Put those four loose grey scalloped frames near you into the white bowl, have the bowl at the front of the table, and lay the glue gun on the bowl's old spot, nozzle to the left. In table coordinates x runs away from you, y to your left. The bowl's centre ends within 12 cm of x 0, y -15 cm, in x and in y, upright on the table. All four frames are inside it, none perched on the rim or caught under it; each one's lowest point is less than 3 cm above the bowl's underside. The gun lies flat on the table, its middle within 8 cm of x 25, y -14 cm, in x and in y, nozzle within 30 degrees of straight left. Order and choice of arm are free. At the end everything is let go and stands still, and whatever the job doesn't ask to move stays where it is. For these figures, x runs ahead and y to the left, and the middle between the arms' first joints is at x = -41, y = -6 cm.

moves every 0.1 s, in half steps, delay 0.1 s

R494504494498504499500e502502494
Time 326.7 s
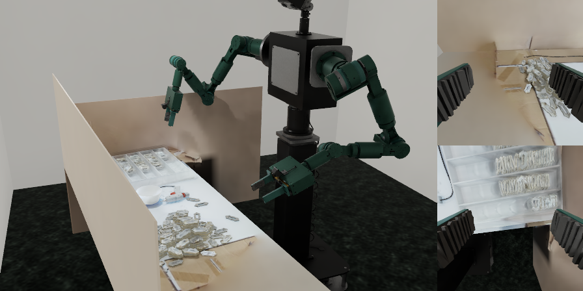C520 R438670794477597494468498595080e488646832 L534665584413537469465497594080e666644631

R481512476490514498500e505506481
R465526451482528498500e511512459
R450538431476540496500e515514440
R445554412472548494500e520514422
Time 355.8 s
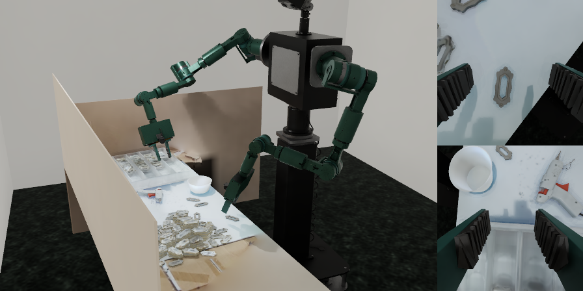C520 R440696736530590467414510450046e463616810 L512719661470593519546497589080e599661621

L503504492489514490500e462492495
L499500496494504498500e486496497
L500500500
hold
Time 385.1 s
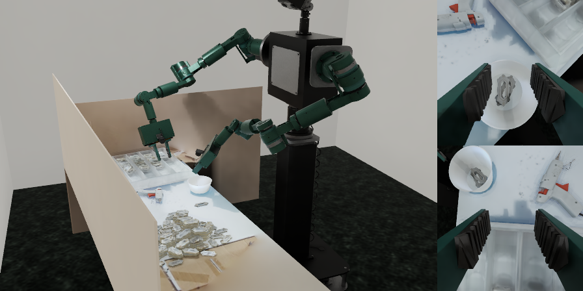C520 R440696736530590467414510450046e463616810 L475704723444579525520483597040e546628642

L509572357484440467500e507506505
L536582335483430458500e509508505
L560570358485438459500e509508505
L550542414491460473500e506506506
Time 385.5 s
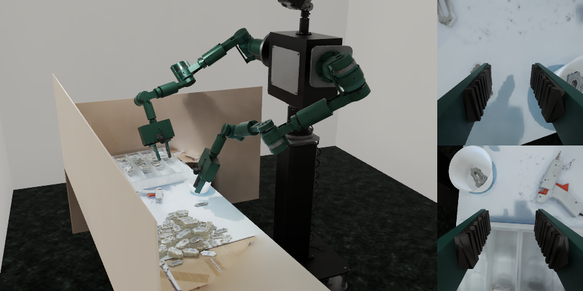C520 R440696736530590467414510450046e463616810 L478718693461592495475495597040e547629642

L522516468495484490500e503502503
L504502495
hold
hold
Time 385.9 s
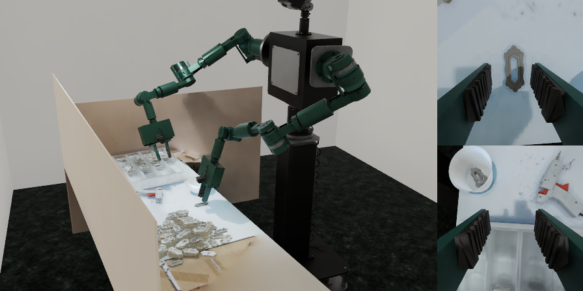C520 R440696736530590467414510450046e463616810 L483721686471595488462500593040e548629643

hold
L494510500502500501506
L489518500502500501506
L489516500
L497514503
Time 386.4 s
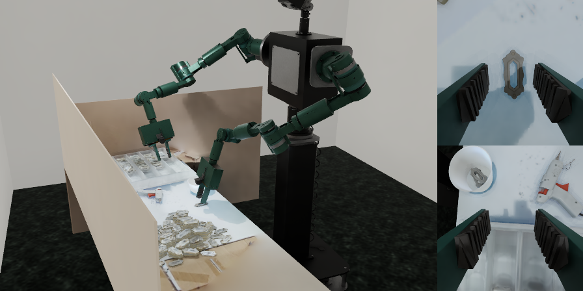C520 R440696736530590467414510450046e463616810 L481723686470595489462499592046e548629645

L499512502e499498502
L500512500e496498499
L498510499
L498510499502500501500
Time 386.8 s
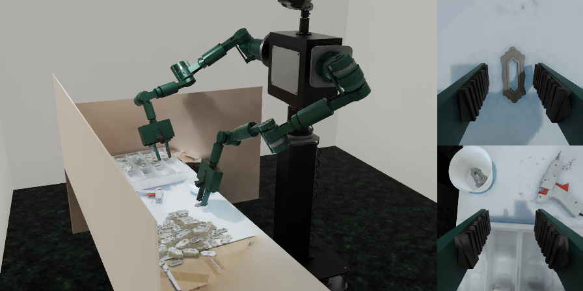C520 R440696736530590467414510450046e463616810 L482727686471595489462499593046e549629647

L499510502e502502501
L500508500
hold
hold
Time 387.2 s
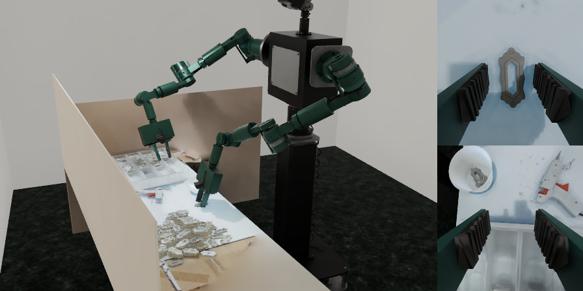C520 R440696736530590467414510450046e463616810 L481728686470595489462498592046e549629648

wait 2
L500500500500500500495
L500500500500500500495
L500500500500500500490
L498500499500500500490
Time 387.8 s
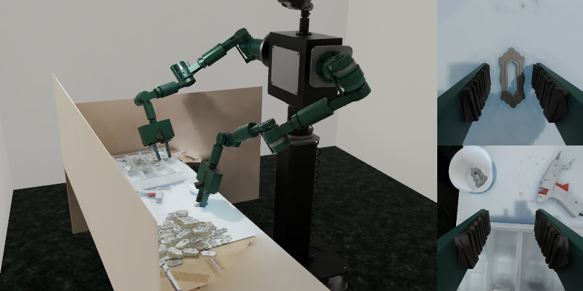C520 R440696736530590467414510450046e463616810 L481728686470595490462498592041e549629648

L498500499500500500490
L500500500500500500490
L500500500500500500490
L500500500500500500490
